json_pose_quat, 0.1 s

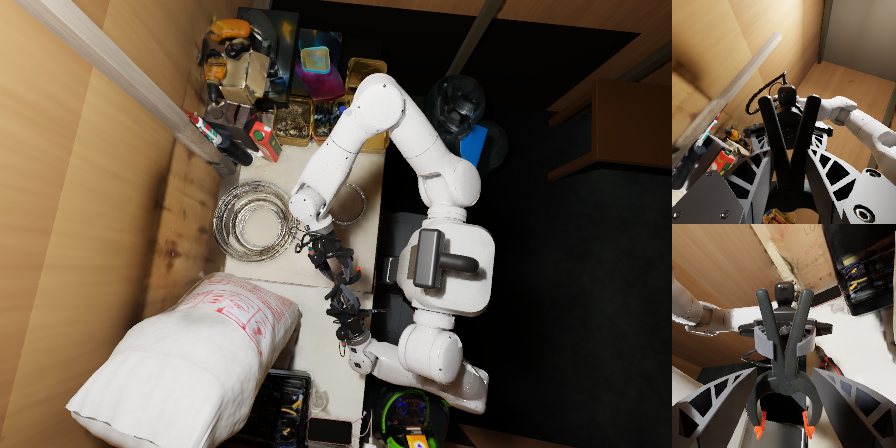R 237 66 346, -46 75 -48, 83 16 -54, 51. L 235 101 352, 45 -75 48, -83 -16 53, 30. Camera 247 69 1360, 3 -15 -99, -99 -17 0
{"right": {"position": [0.237, 0.066, 0.346], "rotation": [0.502, -0.641, -0.573, -0.094], "gripper": 0.051}, "left": {"position": [0.235, 0.101, 0.352], "rotation": [0.639, 0.502, -0.096, 0.574], "gripper": 0.030}}

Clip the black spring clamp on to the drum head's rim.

{"right": {"position": [0.238, 0.063, 0.350], "rotation": [0.501, -0.642, -0.573, -0.094], "gripper": 0.052}, "left": {"position": [0.234, 0.103, 0.354], "rotation": [0.639, 0.503, -0.098, 0.574], "gripper": 0.000}}
